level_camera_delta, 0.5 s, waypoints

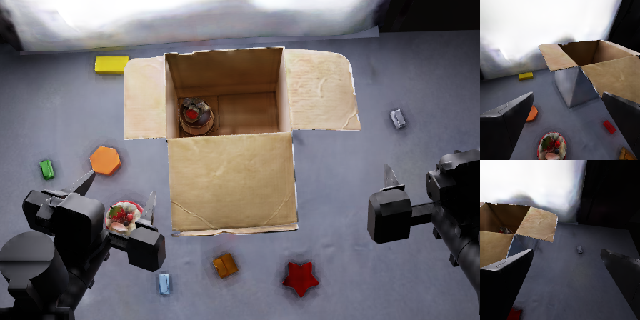R 226 633 184, -16 57 80, 98 0 19, 86. L -163 713 175, 32 39 87, 94 -5 -33, 86. Camera 893, 0 96 29, 100 0 0

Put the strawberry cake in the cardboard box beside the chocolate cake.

R500500500 L471591465479491513499
